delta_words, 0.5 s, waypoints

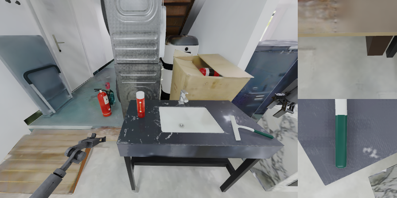R 726 383 469, -17 98 9, 47 0 88, 81. L -415 733 561, 3 64 77, 100 -1 -4, 81. Base. Camera 560, 0 53 85, 100 0 0

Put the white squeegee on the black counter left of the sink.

R right 0 tipaway 0 L right 0 B522512500
